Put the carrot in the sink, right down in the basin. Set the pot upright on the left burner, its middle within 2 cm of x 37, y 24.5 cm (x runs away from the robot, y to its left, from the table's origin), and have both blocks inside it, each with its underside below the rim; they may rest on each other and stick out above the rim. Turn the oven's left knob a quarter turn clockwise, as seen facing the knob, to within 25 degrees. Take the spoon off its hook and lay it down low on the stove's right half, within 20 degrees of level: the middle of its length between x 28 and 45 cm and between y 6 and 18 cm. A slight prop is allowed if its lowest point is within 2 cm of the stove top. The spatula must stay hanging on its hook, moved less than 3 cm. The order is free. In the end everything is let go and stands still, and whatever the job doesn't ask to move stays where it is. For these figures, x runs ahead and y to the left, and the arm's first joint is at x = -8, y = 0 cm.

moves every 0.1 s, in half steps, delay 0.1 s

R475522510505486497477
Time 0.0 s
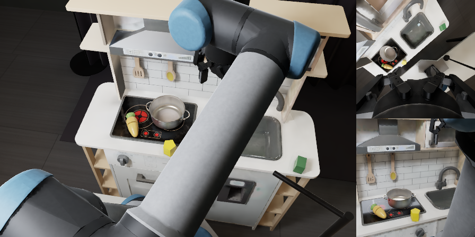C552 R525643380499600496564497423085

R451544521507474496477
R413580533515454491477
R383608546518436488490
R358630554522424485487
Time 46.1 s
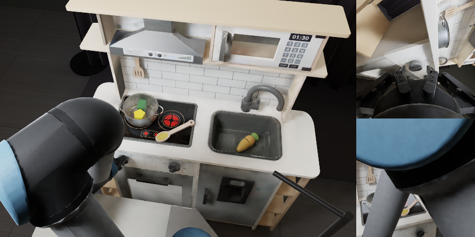C552 R456734385575526561537407494062

R501502502500498500486
R503502503498498500486
R503502503498498500482
R503502503500500500482
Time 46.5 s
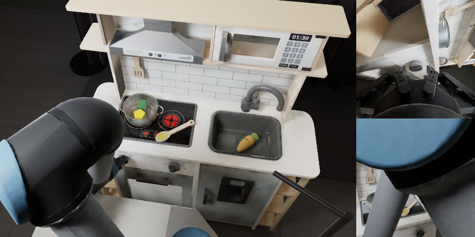C552 R456735386575526561537407494053

R501502502500500500488
R501500502500500500493
R500500500500500500493
R500500500500500500494
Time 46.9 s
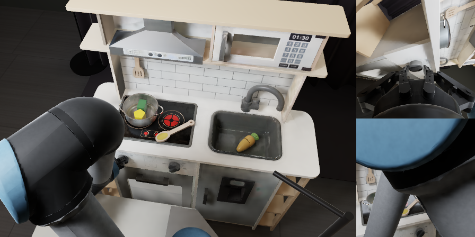C552 R456735386575526561537407495043

R500500500500500500492
R500500500500500500493
R500500500501500502461
R500498500500500506461
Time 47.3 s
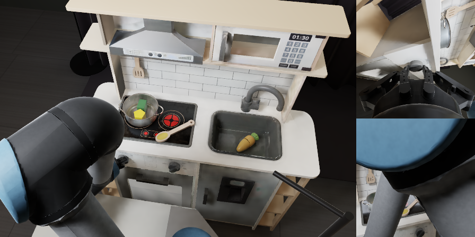C552 R456735386575526561537407495038

R500500500504500524462
R500500500506500541490
R500500500508500556490
R498500500512500567490
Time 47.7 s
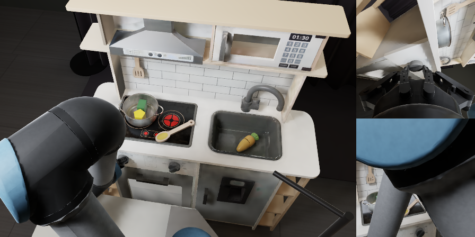C552 R456735386572531562544411493038

R498500501512500573490
R498500501512500575490
R498500501512500575490
R498500500510498575490
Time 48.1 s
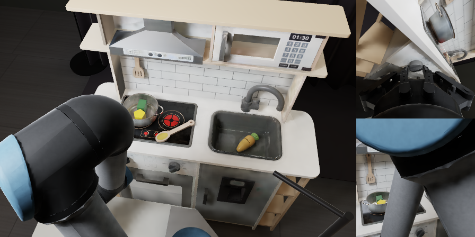C552 R456735386559550564571430489038

R498498500511498571490
R498498500509498568490
R498498500510500565490
R498498500509500560490
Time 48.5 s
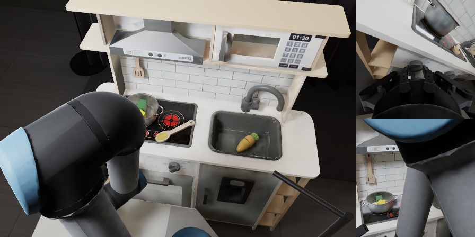C552 R455736386544561566587452487038

R498498500508500556490
R498498500509500554490
R498498500507500551490
R500498500508500550490
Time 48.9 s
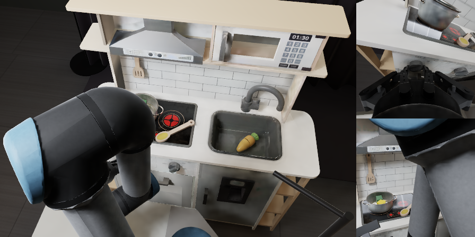C552 R455736386528567568596475485038

R500498500507500547490
R500498500507500543490
R500498500506500541490
R500498500507500539490
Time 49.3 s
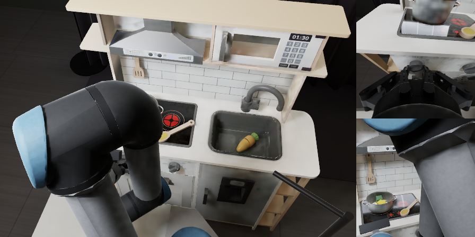C552 R455736386515570570599495485038

R500498500507500539490
R500498500507500537490
R500498500506500534490
R500498500506500534490
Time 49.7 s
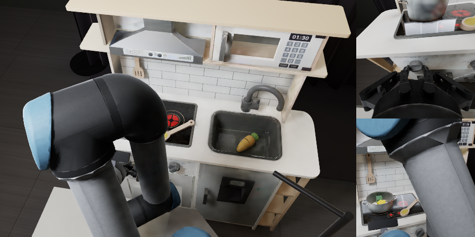C552 R455736386503569572598511485038

R500498500504500532490
R500498500505500530490
R500498500505500530490
R500498500505502528490
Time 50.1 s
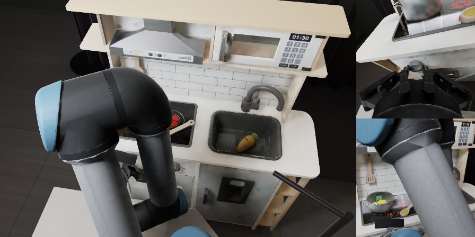C552 R455736386494568573596525486038

R500498500504502524490
R500498500503502519490
R500498500503500513518
R500498498502500509518
